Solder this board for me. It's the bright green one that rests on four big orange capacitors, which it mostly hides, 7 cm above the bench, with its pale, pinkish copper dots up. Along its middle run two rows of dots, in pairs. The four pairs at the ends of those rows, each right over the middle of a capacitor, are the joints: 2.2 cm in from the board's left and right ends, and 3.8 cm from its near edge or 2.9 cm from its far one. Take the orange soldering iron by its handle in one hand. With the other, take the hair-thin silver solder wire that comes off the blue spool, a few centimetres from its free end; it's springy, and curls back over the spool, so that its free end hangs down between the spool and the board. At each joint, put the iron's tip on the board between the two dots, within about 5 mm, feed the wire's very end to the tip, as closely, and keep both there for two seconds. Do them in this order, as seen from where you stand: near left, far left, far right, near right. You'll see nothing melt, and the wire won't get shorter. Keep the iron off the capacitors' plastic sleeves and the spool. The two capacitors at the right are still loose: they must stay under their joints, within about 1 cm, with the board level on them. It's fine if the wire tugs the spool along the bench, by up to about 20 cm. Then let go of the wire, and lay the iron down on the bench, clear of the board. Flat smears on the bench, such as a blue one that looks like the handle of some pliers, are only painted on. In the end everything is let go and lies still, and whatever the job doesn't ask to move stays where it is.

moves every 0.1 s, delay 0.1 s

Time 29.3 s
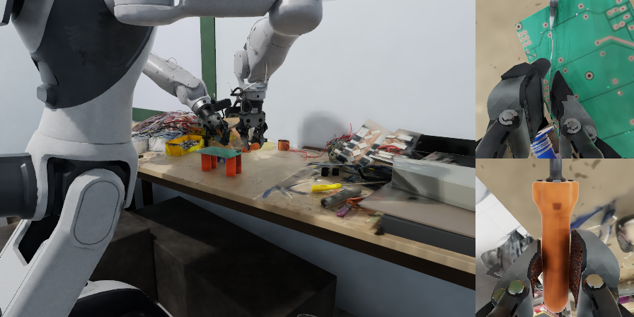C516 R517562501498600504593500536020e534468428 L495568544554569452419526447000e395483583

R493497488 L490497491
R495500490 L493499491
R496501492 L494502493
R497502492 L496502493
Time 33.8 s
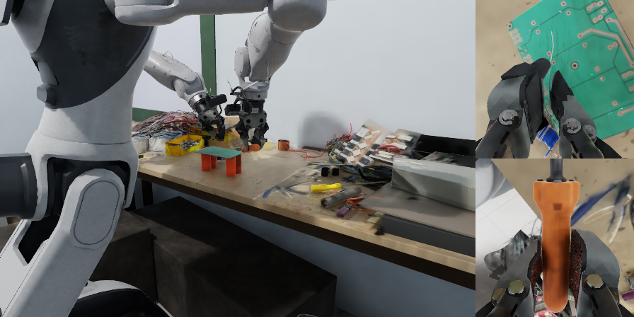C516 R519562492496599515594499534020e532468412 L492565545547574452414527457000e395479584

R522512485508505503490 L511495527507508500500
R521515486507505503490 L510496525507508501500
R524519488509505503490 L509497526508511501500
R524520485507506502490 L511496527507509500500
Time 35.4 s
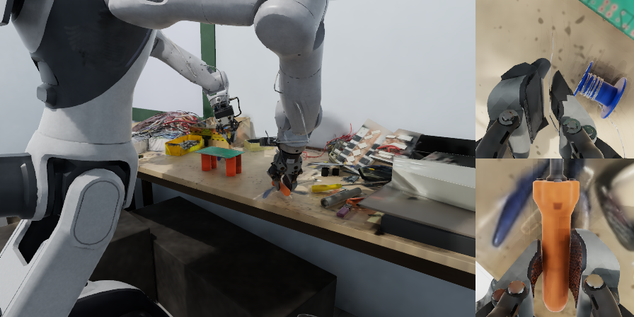C516 R539589483491592537597500524020e528478402 L500575564527588461405530501000e419476575

R501504499 L500504499
R500504499
R500505500
R501505500
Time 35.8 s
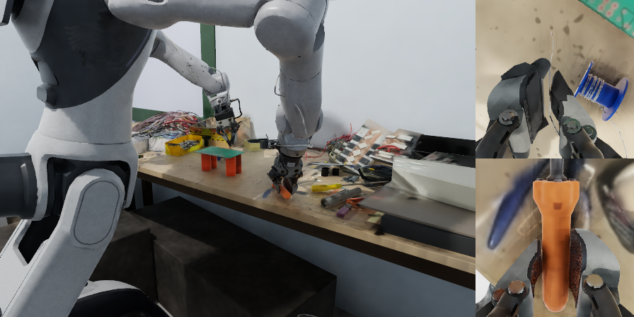C516 R539591483491592538597500524020e528479403 L500576564526588461404529502000e420477574

R501504500
hold
hold
hold
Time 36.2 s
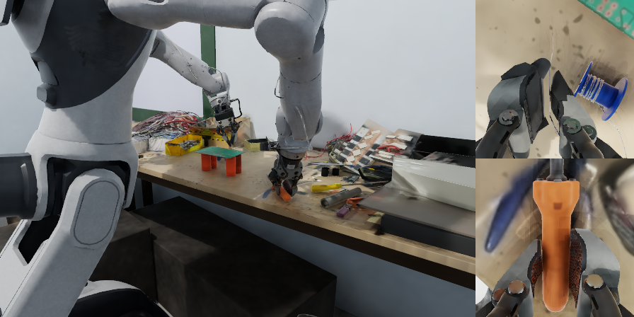C516 R539592483491592538597500524020e529479404 L500576564526588461404529502000e420477574

hold
R501500500500501500535 L500500500500500500540
R500500500500501500535 L500500500500500500540
R500500500500500500529 L500500500500500500540
R499500499500500500509 L500500500500500500524
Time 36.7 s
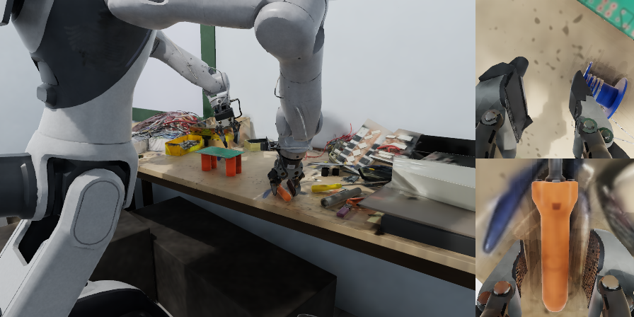C516 R539592483491592538597500523053e529479404 L500576564526588461404529502043e420477574

L500500500500500500512
hold
hold
hold
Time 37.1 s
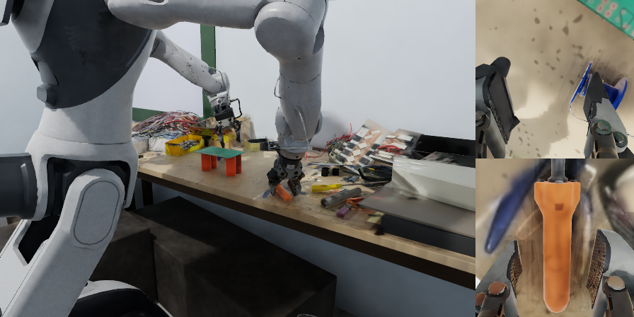C516 R539592483491592538597500524054e528479404 L500576564526588461404529502054e420477574

hold
hold
hold
R502484494 L496485507
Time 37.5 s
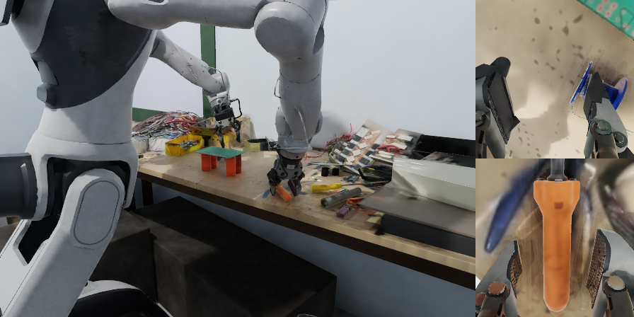C516 R539592483491592538597500523054e528478402 L500576564526588461404529502054e419475575

R504468488 L492469513
R507458490 L494459517
R506456493 L495457512
R505455496 L497456507
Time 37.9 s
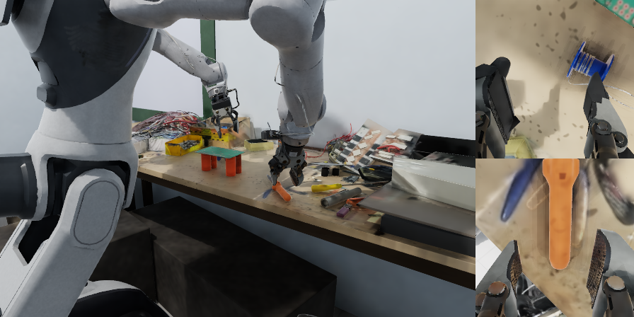C516 R540578478490592537597501524054e525474394 L496563568525589461404528503054e415468579

R505455497 L499456507
R504472499 L501473504
R503489501 L502489502
hold
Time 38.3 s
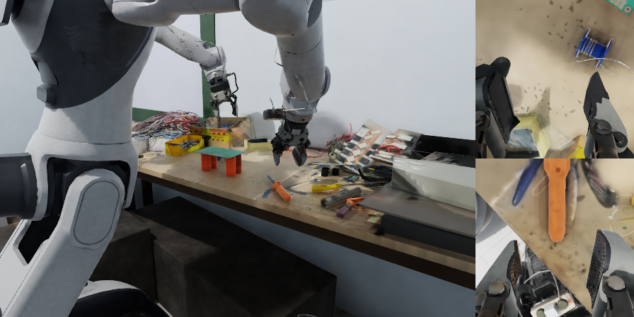C516 R541567477491592538597500523054e522471388 L496552570526589461404529503054e411461581

hold
hold
hold
hold
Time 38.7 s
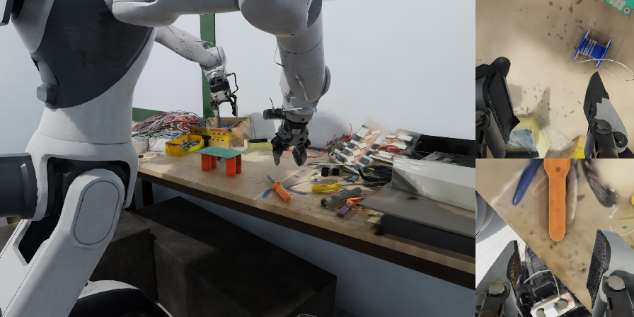C516 R541567477491592538597500523054e522471388 L496552570526589461404529503054e411461581

hold
hold
hold
hold
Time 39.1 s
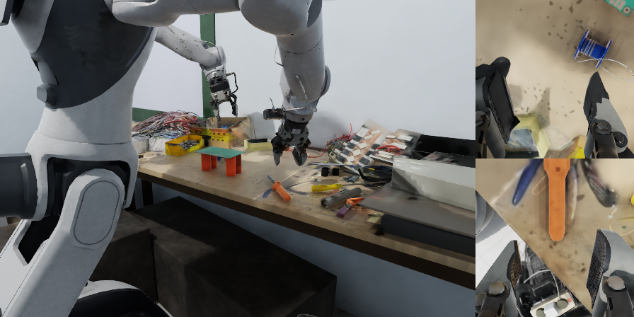C516 R541567477491592538597500523054e522471388 L496552570526588461404529502054e411461581

hold
hold
hold
hold
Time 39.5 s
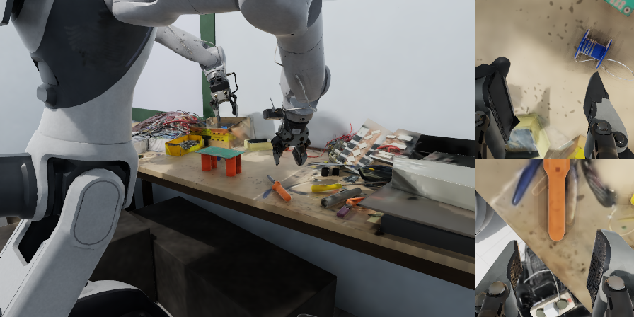C516 R541567477491592538597500523054e522471388 L496552570526588461404529502054e411461581

done
